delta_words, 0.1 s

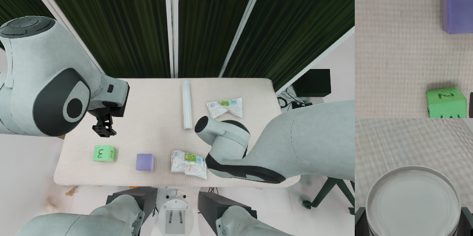R 313 705 90, 69 67 -27, -36 0 -93, 63. L -207 468 184, 0 100 -4, -6 -4 -100, 85. Camera 766, 0 92 38, 100 -1 0

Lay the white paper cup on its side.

R right 11 up 15 away 4 tipaway 4 tipleft 12 open 1
